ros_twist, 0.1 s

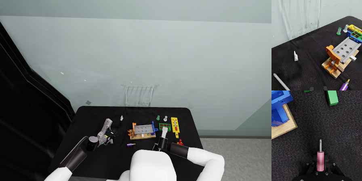R 409 -153 21, 33 -9 -94, -27 -96 0, 15. L 432 234 178, 66 -42 -62, -54 -84 0, 23. Camera -79 65 1197, 70 2 -71, 5 -100 3

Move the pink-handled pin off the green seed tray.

right_twist: {linear: {x: 0.006, y: -0.001, z: 0.001}, angular: {x: 0.00, y: 0.00, z: 0.00}}
right_gripper: {position: 0.000}
left_twist: {linear: {x: 0.000, y: 0.000, z: 0.000}, angular: {x: 0.00, y: 0.00, z: 0.00}}
left_gripper: {position: 0.023}
